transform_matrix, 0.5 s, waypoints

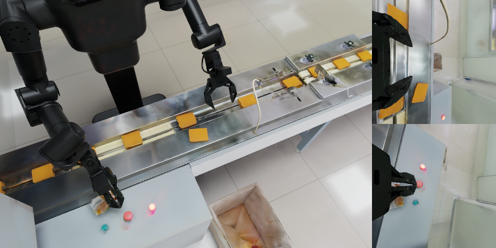R 428 -182 101, 51 9 -86, 17 -99 0, 0. L 190 402 102, 69 -1 -73, 0 -100 1, 95. Camera 748 -39 1087, -48 21 -85, 40 92 0
right matrix: 0.843 0.171 0.510 0.428 0.146 -0.985 0.090 -0.182 0.518 -0.001 -0.855 0.101; gripper: 0.000
left matrix: 0.726 -0.004 0.687 0.190 0.001 -1.000 -0.007 0.402 0.687 0.005 -0.726 0.102; gripper: 0.095

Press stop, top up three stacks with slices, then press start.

right matrix: 0.867 0.177 0.466 0.421 0.155 -0.984 0.084 -0.176 0.474 -0.001 -0.880 0.087
left matrix: 0.785 -0.002 0.620 0.109 -0.004 -1.000 0.002 0.448 0.620 -0.004 -0.785 0.083
